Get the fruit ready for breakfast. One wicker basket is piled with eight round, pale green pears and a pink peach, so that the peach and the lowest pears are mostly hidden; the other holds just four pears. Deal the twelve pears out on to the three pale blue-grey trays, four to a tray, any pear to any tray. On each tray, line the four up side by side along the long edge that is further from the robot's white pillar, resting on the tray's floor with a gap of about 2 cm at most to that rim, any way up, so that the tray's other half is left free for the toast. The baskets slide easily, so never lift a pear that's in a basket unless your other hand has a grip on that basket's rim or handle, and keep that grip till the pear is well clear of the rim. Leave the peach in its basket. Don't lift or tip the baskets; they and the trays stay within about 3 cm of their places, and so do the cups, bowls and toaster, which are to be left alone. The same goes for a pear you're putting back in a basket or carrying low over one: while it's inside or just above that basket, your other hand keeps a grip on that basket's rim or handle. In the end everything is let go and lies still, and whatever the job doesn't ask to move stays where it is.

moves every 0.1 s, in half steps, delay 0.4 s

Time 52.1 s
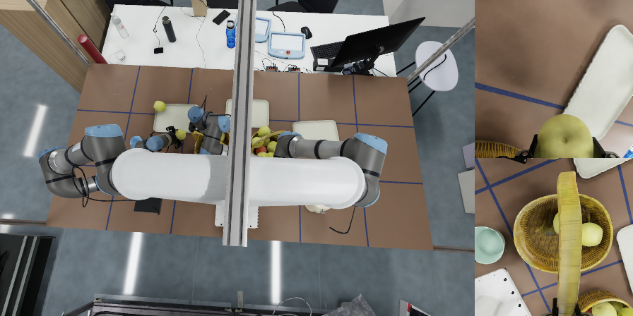C573 R474834376525597492541497591021 L409875406520584551459460582069

L424492689500478497490
L427480672500480497490
L437476644500482497490
L448476614500486497490
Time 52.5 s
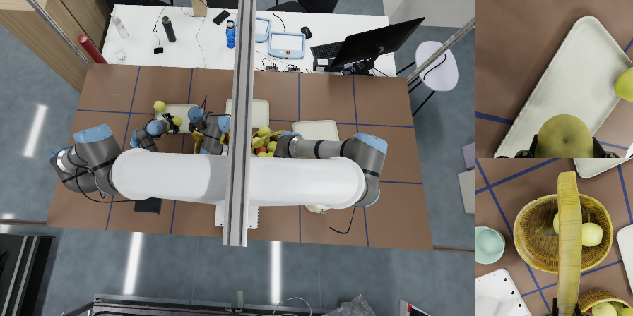C573 R474834376525597492541497591021 L399881433514584553449460576069

L463482580500490497490
L475488549500494497490
L487492526
L492496513
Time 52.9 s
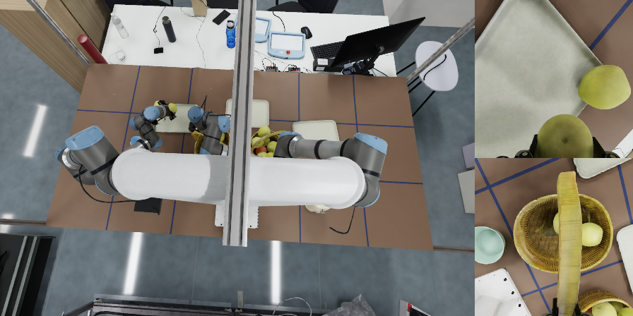C573 R474834376525597492541497591021 L391880453511583554443460572069

L496498508
L498498504
hold
hold
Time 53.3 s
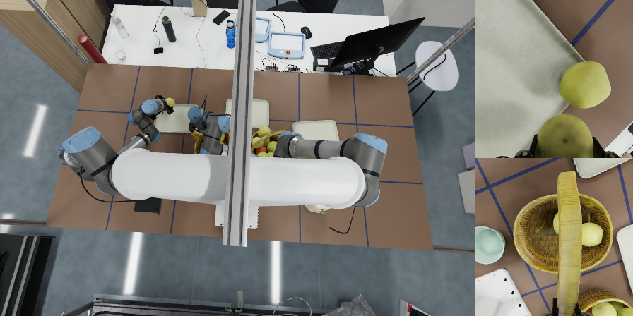C573 R474834376525597492541497591021 L387878462509583555440461570069

hold
hold
L502512499
L503524498
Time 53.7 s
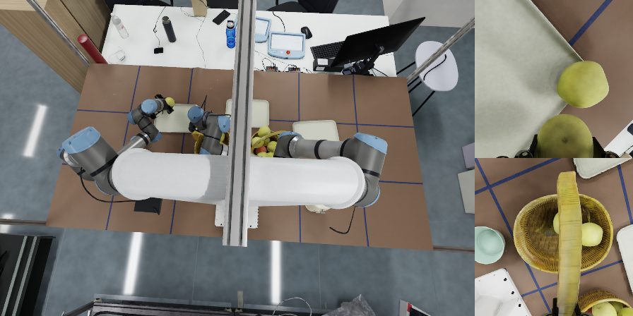C573 R474834376525597492541497591021 L387877463510583555439461569069

L505536497
L508546494
L508542494
L507544495
L505544497
L505548497
L505548497
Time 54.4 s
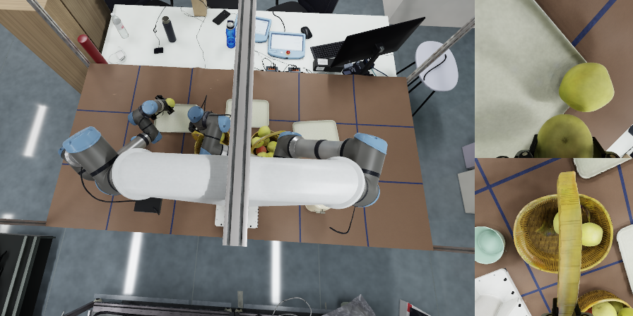C573 R474834376525597492541497591021 L387880463509583555439461569069

L503542498
L502530496500500500518
L502520496500500500518
L502510496500500500518
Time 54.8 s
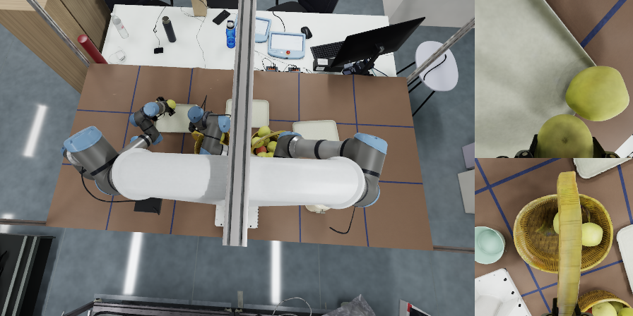C573 R474834376525597492541497591021 L387886462509583555439461569069

L502506496498500501518
L495464472498500501518
L488424448
L489424449
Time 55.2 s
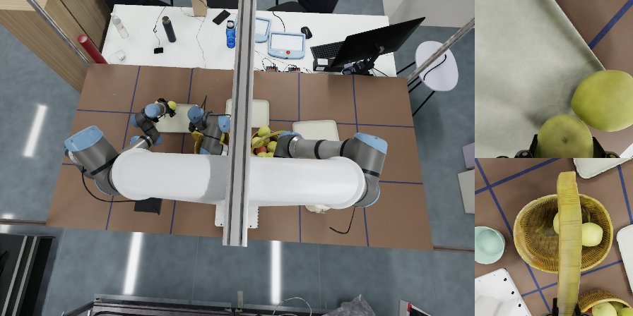C573 R474834376525597492541497591021 L387889462509583555439461569069

L487436460
L491460477
L495478489
L497488495
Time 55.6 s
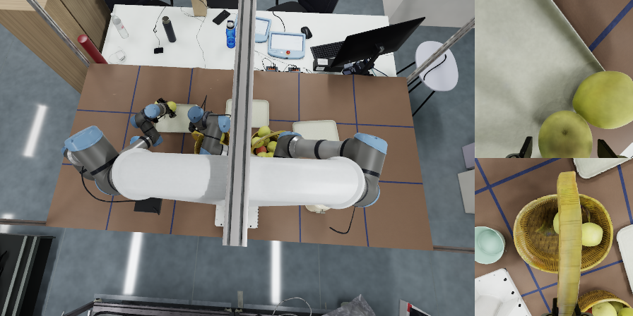C573 R474834376525597492541497591021 L387886460509583555439461569087

L496494498
hold
hold
hold
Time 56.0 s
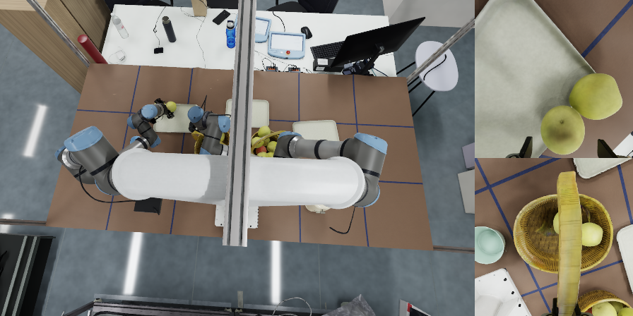C573 R474834376525597492541497591021 L386880456509583554439461569087

L501504502
L501504502
hold
hold
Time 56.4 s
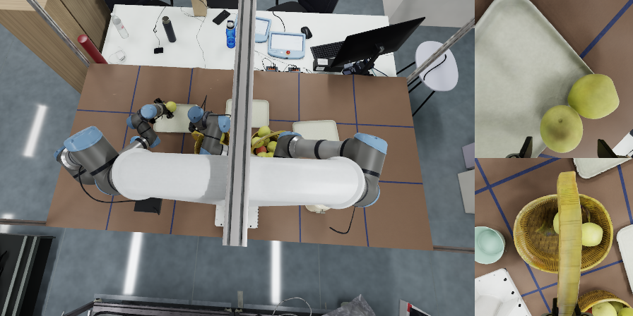C573 R474834376525597492541497591021 L386879455509583555439461569087

hold
hold
hold
hold
L511504485500504500500
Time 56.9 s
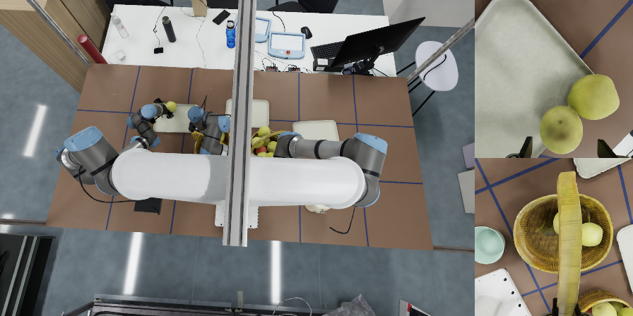C573 R474834376525597492541497591021 L386880456509583555439461569087

L537514448501510502500
L576524389501522502500
L614530321500534503500
L649524255501546502500
L623516292500538500500
L633498257500544500500
L594492320499532498500
L607472282499538496500
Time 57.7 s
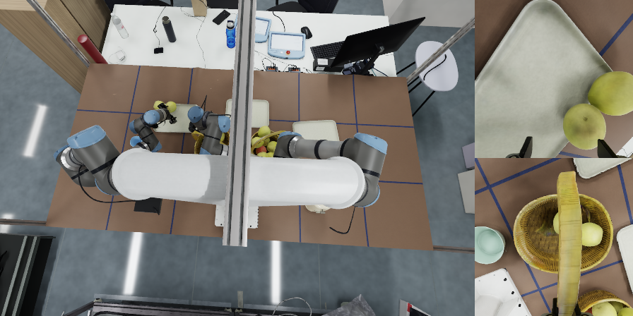C573 R474834376525597492541497591021 L394883444513583554445461574087

L613450256498542494500
L592452300498534494500
L593434287497536492500
L585420297499534491500
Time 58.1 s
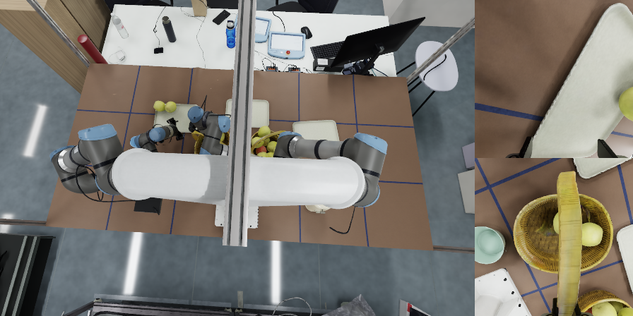C573 R474834376525597492541497591021 L408884420521583551457461581087

L577416310498532490500
L562424347497526492500
L540444397498518494500
L522464441498510497500
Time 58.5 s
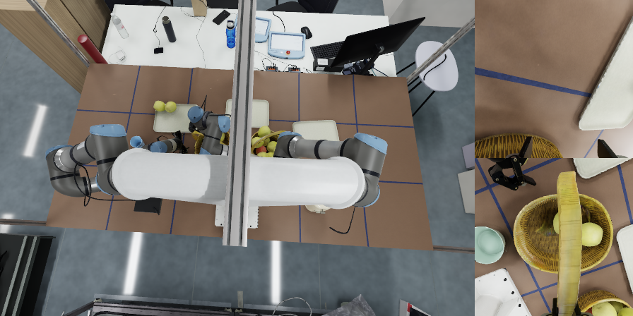C573 R474834376525597492541497591021 L422879391531583546471462588087

L510480469
L504490485
L501496494
hold
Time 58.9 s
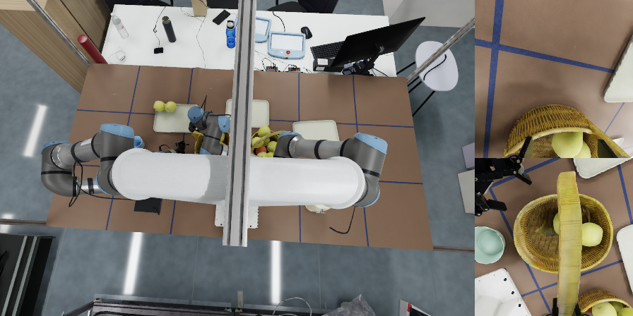C573 R474834376525597492541497591021 L430870372539582541479464591087

hold
hold
hold
L511508509501496502500
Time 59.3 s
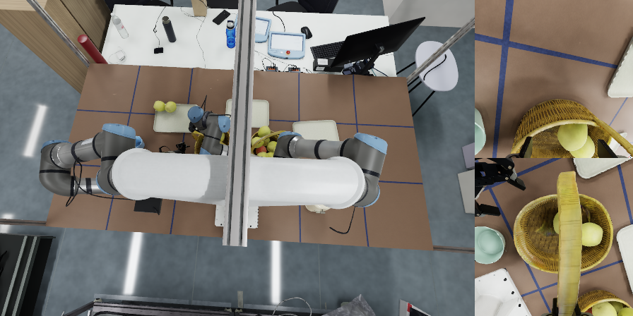C573 R474834376525597492541497591021 L431868369541582540481465592087

L542524532500486503500
L582540562498474504500
L617548591497464507500
L635542606496458508500
L621528596496462505500
L589516572498472504500
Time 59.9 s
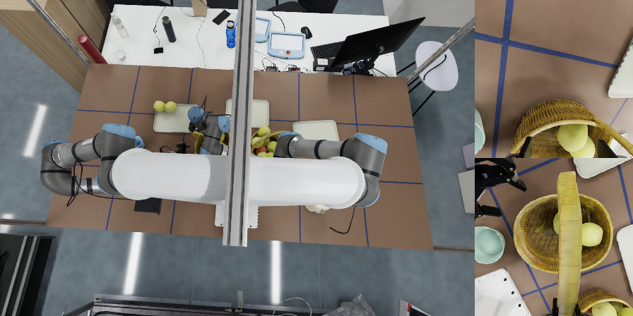C573 R474834376525597492541497591021 L433869370539582541479465591087

L556506546498482501500
L530502525498490501500
L515500514
L507500507
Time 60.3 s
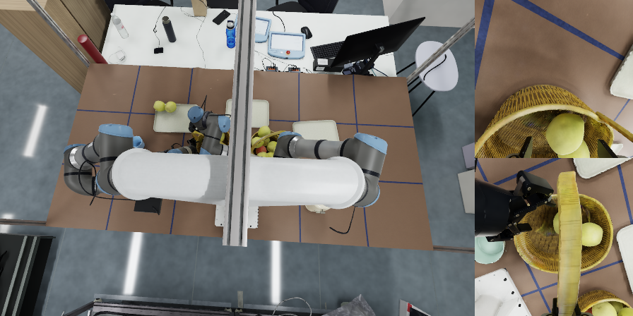C573 R474834376525597492541497591021 L446874381530584545467465588087

L503500505
hold
hold
hold
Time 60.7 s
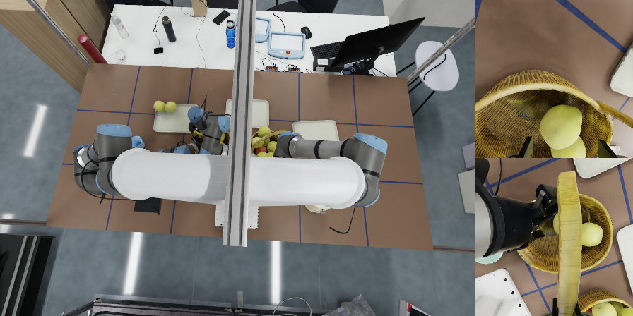C573 R474834376525597492541497591021 L451875385527585546462466586087

hold
hold
L502510503
L508520509503502500500
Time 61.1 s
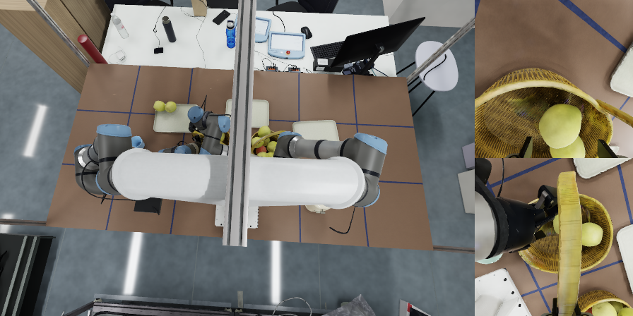C573 R474834376525597492541497591021 L452875385527585546461466586087

L512530514
L514536517
L515540519503504500500
L516542520
L514534517
L514534517
L513534518
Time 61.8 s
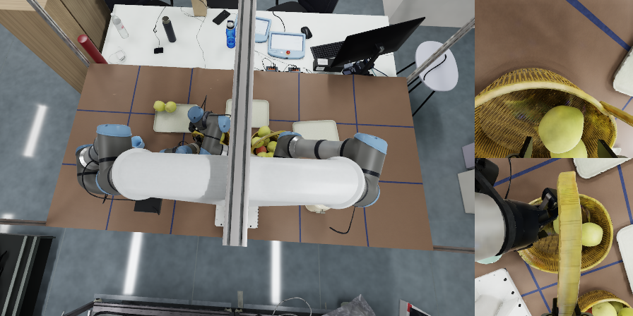C573 R474834376525597492541497591021 L453878387527584546462465586087

L514536520501502502500
L512538521
L513540522
L513540522501502502500
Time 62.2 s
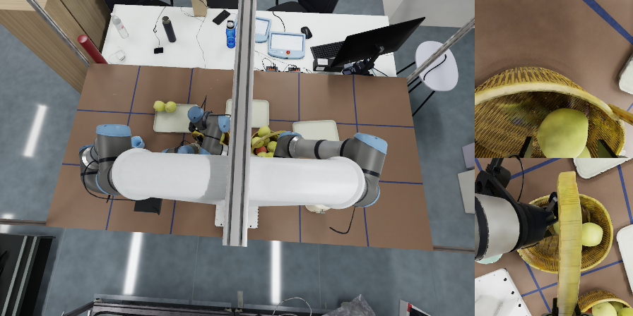C573 R474834376525597492541497591021 L455883389527584547463464586087

L511530516501502502460
L508520511501502502460
L505510507501502502460
L502504503
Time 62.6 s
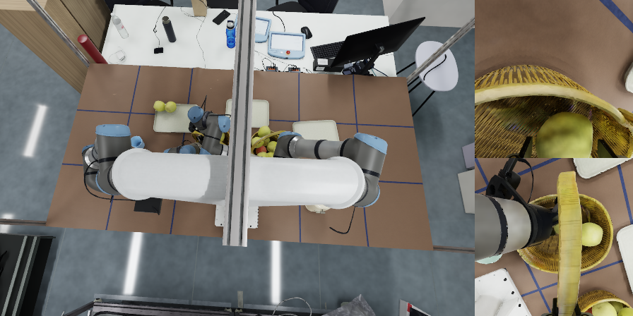C573 R474834376525597492541497591021 L456887391527584547464464586087

L501502502500500500460
L500500500500500500460
L485458479500500500460
L469416458500500500460
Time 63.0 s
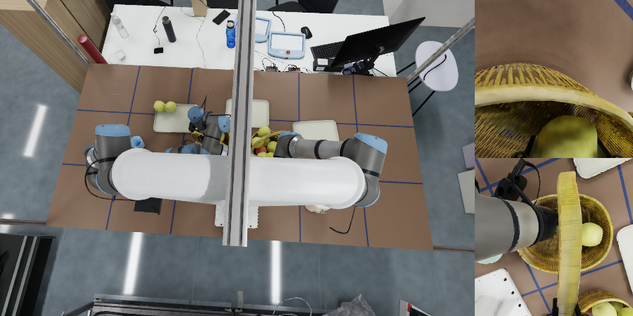C573 R474834376525597492541497591021 L457890393527584547465463586076

L464388420497512509490
L465374390497526519490
L475400405497524519490
L479400393496532525490
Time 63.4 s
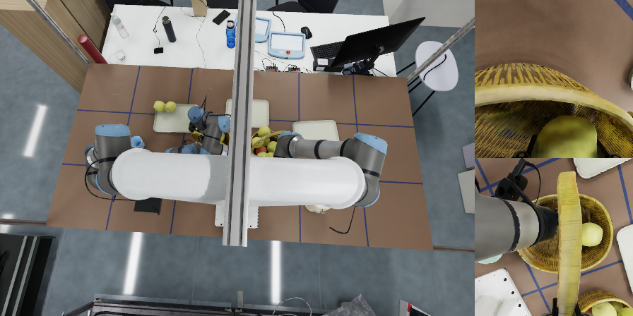C573 R474834376525597492541497591021 L457889393527584547465463586075

L479398383493538529490
L485418405494530523490
L488440430495522518490
L493464459497514509490
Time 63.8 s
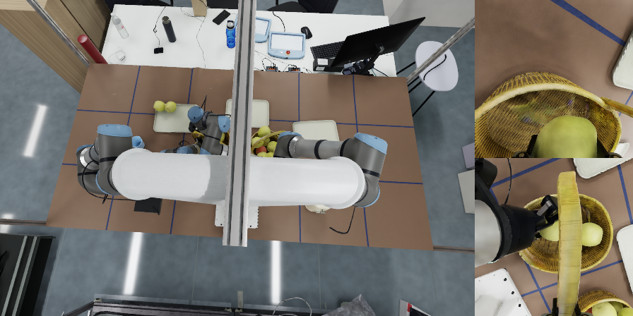C573 R474834376525597492541497591021 L453876382525586544473462589075

L497482478498508504490
L496492488
L499496491
L499498496
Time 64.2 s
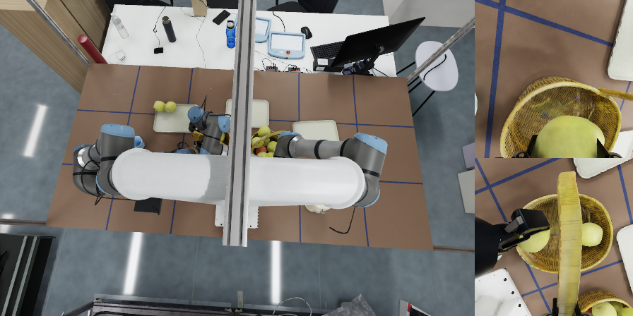C573 R474834376525597492541497591021 L451866371522589539488462592075

hold
hold
hold
hold
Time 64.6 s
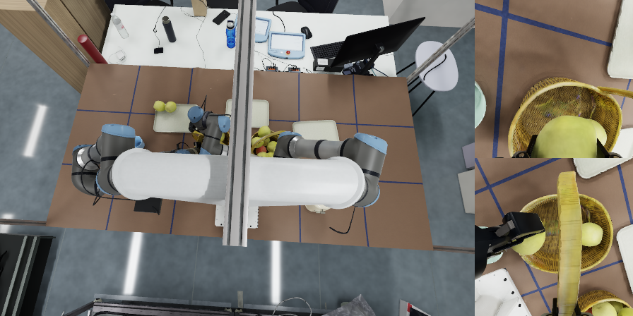C573 R474834376525597492541497591021 L451865370521590538491463592075

L476500514500500503490
L413494546498500511490
L325482581493502522490
L242462602488504528490
L275464583489504522490
L247446571484502523490
L257436547484500519490
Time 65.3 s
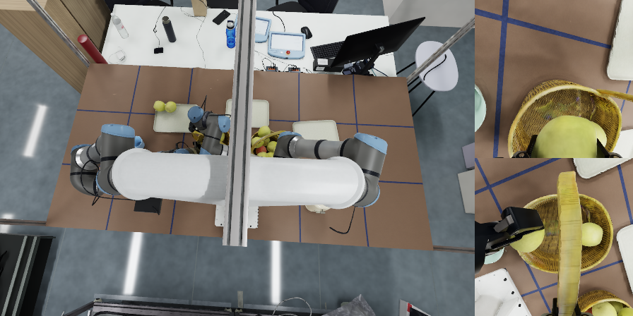C573 R474834376525597492541497591021 L447864371520590538492463593075

L290438531486500515490
L348452516490500510490
L407468506493500505490
L451482503
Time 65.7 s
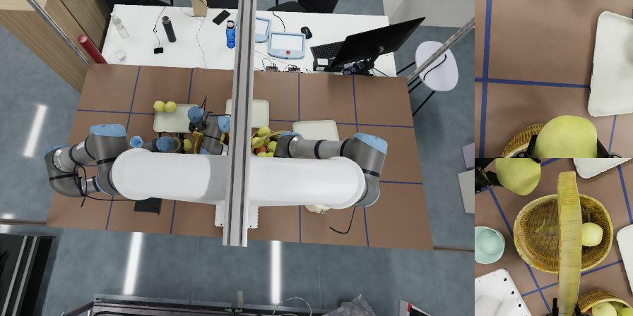C573 R474834376525597492541497591021 L419860382511594533497467594075

L477490502
L490494502
L494496502
hold
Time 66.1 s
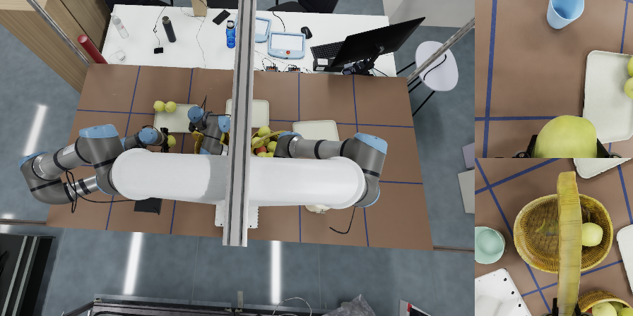C573 R474834376525597492541497591021 L399855384506596528499472596075

hold
hold
hold
L502508506501502502490
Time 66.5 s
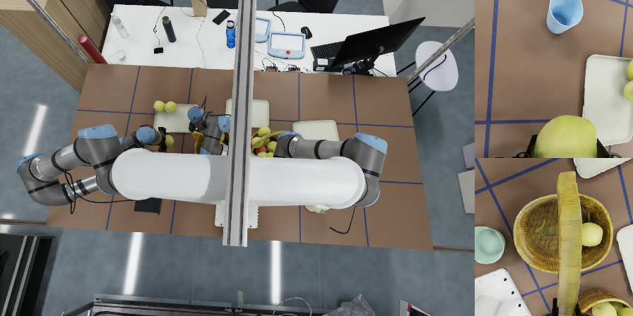C573 R474834376525597492541497591021 L396854385506596527499473596075

L500524522501506504490
L500550546501514509490
L499580579500524514490
L500606612499532520490
L504622646499540523490
L511630677497548527490
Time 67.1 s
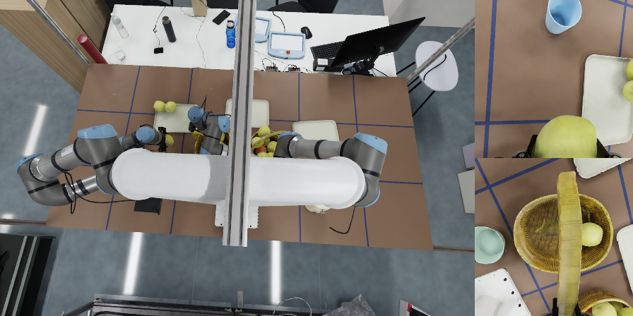C573 R474834376525597492541497591021 L396854385506596528500472596075

L517628703496552529490
L526618723495556531490
L531600734493556529490
L536576738492556527490
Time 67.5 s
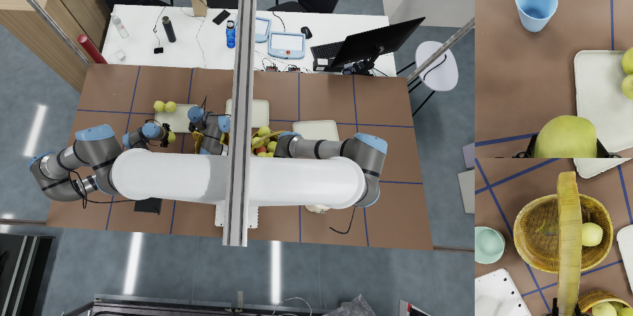C573 R474834376525597492541497591021 L396866397502596527514473595075

L540552733491554526490
L539530717492550523490
L537512693492544520490
L530502659494536516490
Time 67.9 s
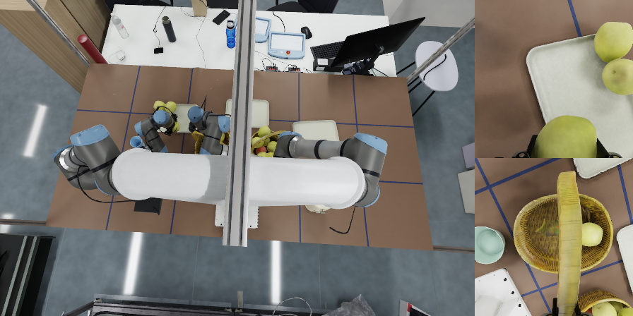C573 R474834376525597492541497591021 L398880423497597526538478590074

L523496618494526512490
L515496577496516508490
L509496545498508504490
L504498524
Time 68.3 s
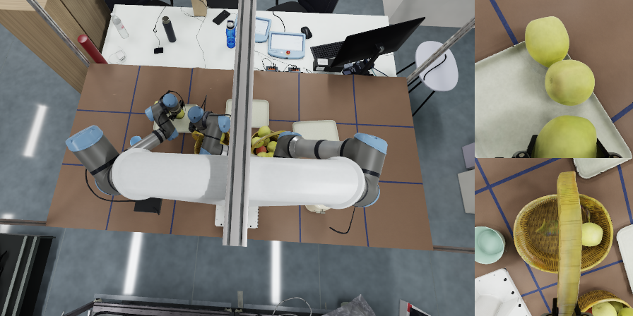C573 R474834376525597492541497591021 L403886449492597524558485580074

L502498510
L502500506
hold
hold
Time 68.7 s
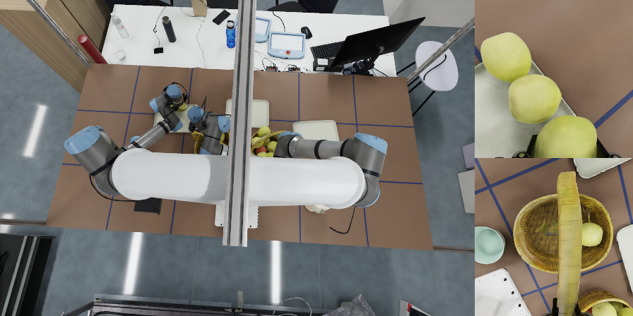C573 R474834376525597492541497591021 L405885460491597523565489575074

hold
hold
hold
hold
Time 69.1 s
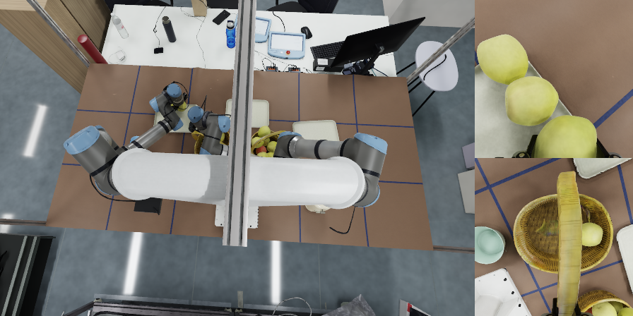C573 R474834376525597492541497591021 L405885461490597523565489575074

L500512497
L502524496
L502534496
L505544494
L505538494
L504528495500502500514
L504518495500502500513
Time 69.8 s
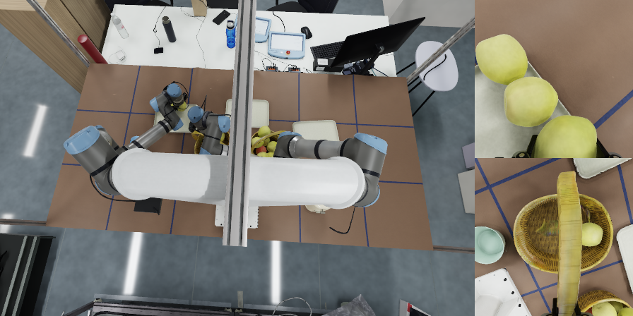C573 R474834376525597492541497591021 L405885462490597523565489575074

L503510498500500500513
L503506498500500500513
L506458488498500501513
L510410479
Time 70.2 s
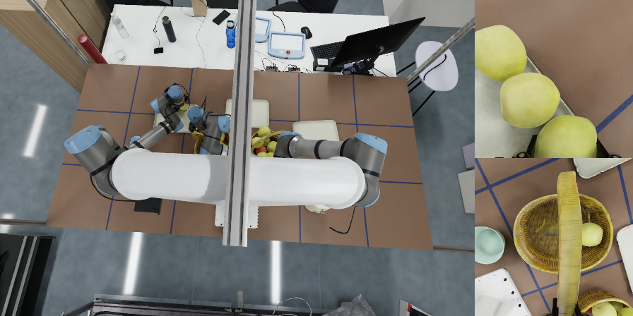C573 R474834376525597492541497591021 L405890461490597523565489575074

L510380442500488490500
L506364411503476481500
L505362382505464469500
L504394400504468475500
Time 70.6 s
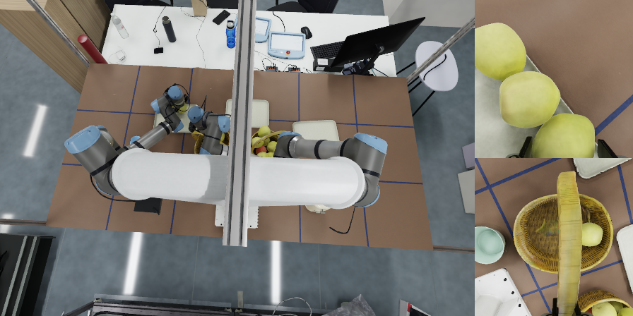C573 R474834376525597492541497591021 L406890461490597523565489575087

L504396390505464472500
L505394385505460469500
L505386370505456465500
L507378359507452461500
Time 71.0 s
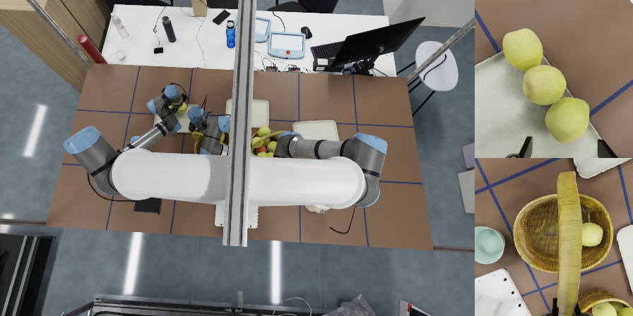C573 R474834376525597492541497591021 L408875452495597523559484579087

L507404388505464469500
L509400384504462468500
L507428415504474478500
L505450441501482484500
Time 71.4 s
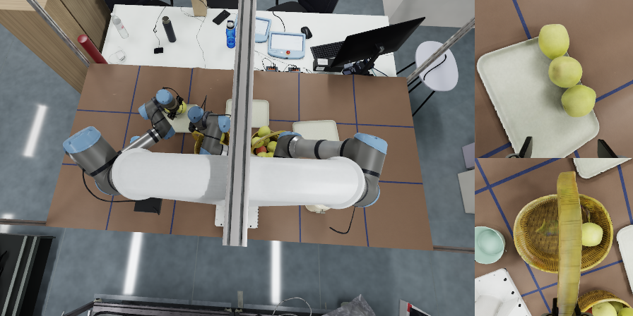C573 R474834376525597492541497591021 L408862438503597525542476587087

L502470464500490490500
L502484482499494496500
L500492490
L501496494
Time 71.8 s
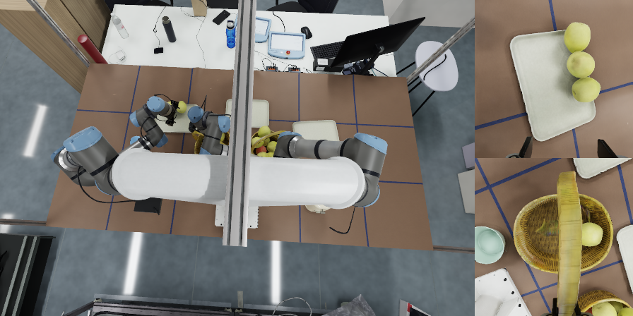C573 R474834376525597492541497591021 L409851425512595529525469592087

L499498496
hold
hold
hold
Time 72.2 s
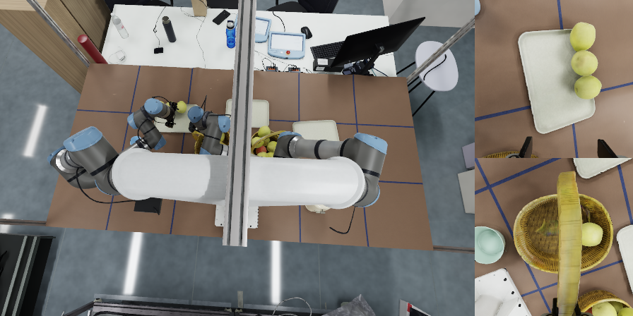C573 R474834376525597492541497591021 L409848422513595529521468593087

hold
hold
L502504499
L508512487503496500500
